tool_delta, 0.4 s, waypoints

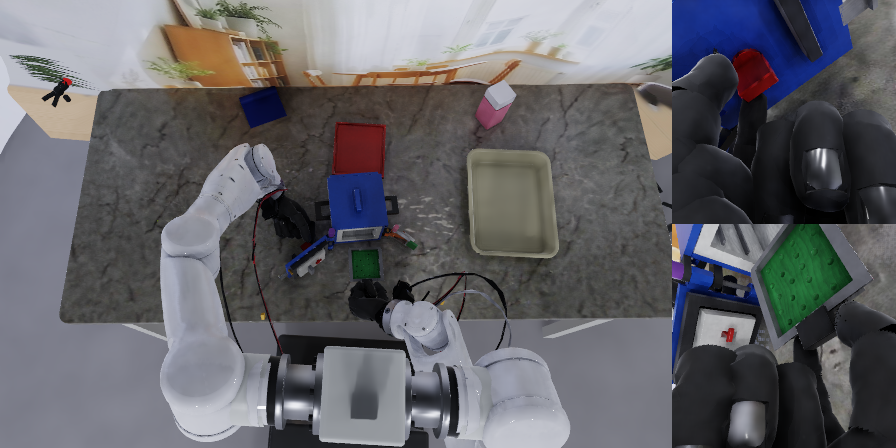R 70 1211 274, 12 76 64, 99 -12 -4, 24, tips -9 -126 211, -1 -152 199, -25 -123 111, 3 -113 108, 6 -116 93. L -72 1202 388, 77 -5 -64, 1 100 -6, 16, tips 21 142 194, 29 163 184, -4 137 98, 19 125 96, 23 129 78. Camera 1277, 0 94 34, 100 0 0

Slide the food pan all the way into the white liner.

R512490517501500499476t500500500i500500500 L500500500500500500502t501500500i500500500m500500500l500500500
